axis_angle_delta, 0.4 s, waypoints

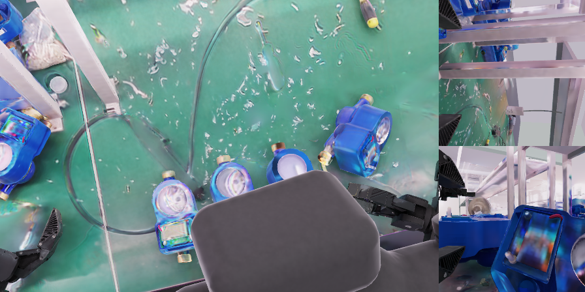R 173 -222 104, 53 85 -3, -3 -2 -100, 79. L 295 337 237, 84 -53 -7, -54 -84 -1, 108. Camera 68 56 1176, 23 -6 -97, -24 -97 0

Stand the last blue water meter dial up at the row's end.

right position: 2.6 -6.4 0.7; rotation: -0.50 0.74 -0.45 14.1; gripper: 9.0
left position: 0.0 0.0 0.0; gripper: 10.8
